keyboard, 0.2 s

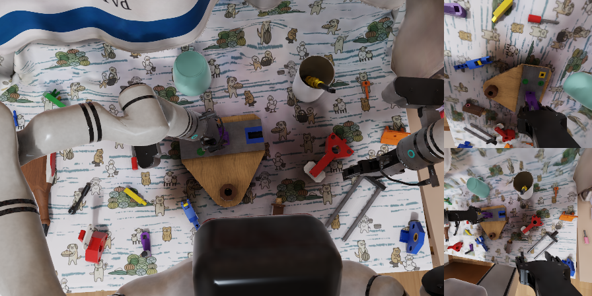R 273 771 106, -24 96 -11, 97 25 6, 64. L -5 890 213, 37 92 11, -25 -1 97, 30. Camera 964, 0 98 20, 100 0 0

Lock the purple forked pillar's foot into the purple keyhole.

L> a1 w1 e6 x30
